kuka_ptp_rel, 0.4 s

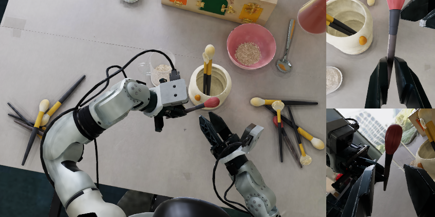R joints -11 -27 22 -25 72 15 3, 286 -1 154, 68 73 10, 55 -41 -73, 34. L joints -63 59 -34 -12 -52 64 -44, 292 59 135, 16 -69 -71, -93 -35 12, 9. Camera 91 54 908, 24 6 -97, 25 -97 0

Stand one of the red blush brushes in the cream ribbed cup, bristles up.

R: PTP_REL {A1 -5.08, A2 4.32, A3 1.93, A4 4.25, A5 -1.33, A6 -0.03, A7 -2.20}
R: GRIP(34.5)
L: GRIP(0.0)
